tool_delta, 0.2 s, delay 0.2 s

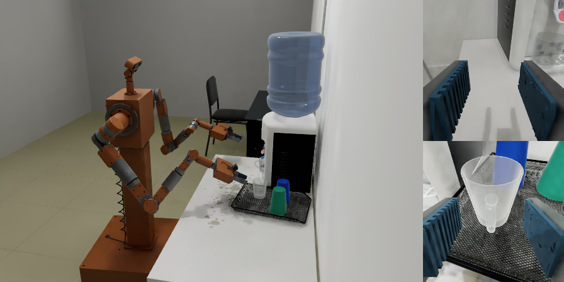R 162 823 1695, 90 42 -3, -4 0 -100, 46. L 164 771 2152, 90 27 -34, -35 0 -94, 37. Base. Camera 922, 0 34 94, 100 0 0

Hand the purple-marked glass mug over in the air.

R515501482500500500499 L500500500500500500499 B500500500
